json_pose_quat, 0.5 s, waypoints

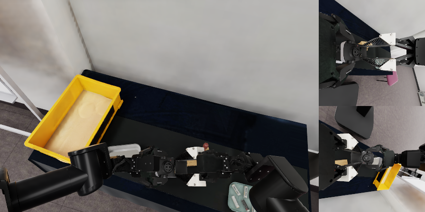R 451 36 203, 2 62 -79, 92 29 25, 46. L 444 71 191, 38 -63 -68, -92 -29 -25, 76. Camera 179 20 1058, 51 17 -84, 31 -95 0
{"right": {"position": [0.451, 0.036, 0.203], "rotation": [0.175, -0.528, -0.783, -0.277], "gripper": 0.046}, "left": {"position": [0.444, 0.071, 0.191], "rotation": [0.134, 0.709, -0.580, 0.378], "gripper": 0.076}}

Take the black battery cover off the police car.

{"right": {"position": [0.452, 0.029, 0.211], "rotation": [0.254, -0.499, -0.759, -0.332], "gripper": 0.001}, "left": {"position": [0.444, 0.070, 0.191], "rotation": [0.135, 0.710, -0.579, 0.378], "gripper": 0.036}}
